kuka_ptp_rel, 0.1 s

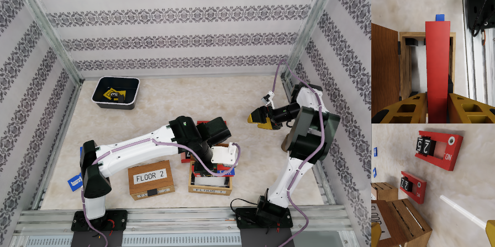R joints -22 114 89 -84 -49 -42, 337 -308 134, 9 78 -63, 23 -63 -74, 91. L joints -70 110 109 -69 9 24, 129 -113 190, -2 -35 -94, -100 9 -1, 16. Camera -167 -41 893, 56 2 -83, -1 -100 -3

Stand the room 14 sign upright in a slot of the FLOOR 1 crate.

R: PTP_REL {A1 0.00, A2 0.00, A3 0.00, A4 0.05, A5 0.00, A6 0.00}
L: PTP_REL {A1 0.04, A2 -0.09, A3 -0.06, A4 0.08, A5 0.04, A6 0.02}
L: GRIP(0.1)
